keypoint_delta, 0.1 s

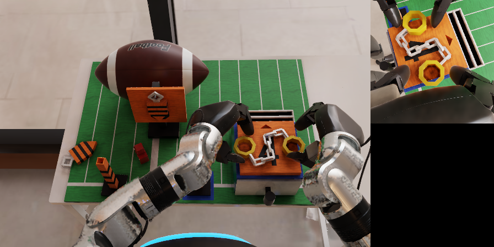R 175 621 334, -52 84 18, 34 0 94, 55, tips -15 50 130, -17 115 128, -48 44 59. L 80 643 339, 55 81 -20, 34 0 94, 52, tips 12 56 125, 13 117 133, 47 44 55. Camera 757, -5 85 52, 100 5 0

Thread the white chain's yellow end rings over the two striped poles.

R500506500497499495501499505t500500500i500500500 L500500500502500507498500495t500501500i500500500
